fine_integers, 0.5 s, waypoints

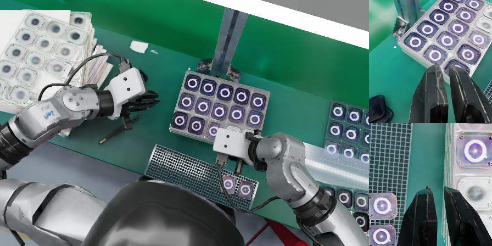R 217 -41 66, -8 42 -91, 98 19 0, 11. L 237 152 155, 57 -58 -58, -71 -71 2, 8. Camera 102 20 720, 20 9 -98, 43 -90 0
21721,-4121,6636,-17726,-21406,-3982,1073,23693,15239,15477,23216,-9503,11884,777

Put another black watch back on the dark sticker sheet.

26825,-626,8163,-18014,-21047,-4122,944,19501,34552,20240,27451,-3155,12723,636
